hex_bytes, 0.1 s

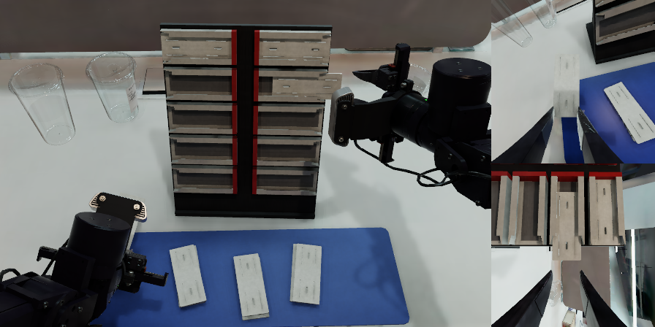R 164 475 544, -47 30 83, 1 -94 34, 39. L -201 636 364, -9 69 72, 96 26 -13, 38. Camera 708, 0 77 64, 100 1 0

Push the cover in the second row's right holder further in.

8197FF8117FF7F6806BD78807998087F28818B7B0B
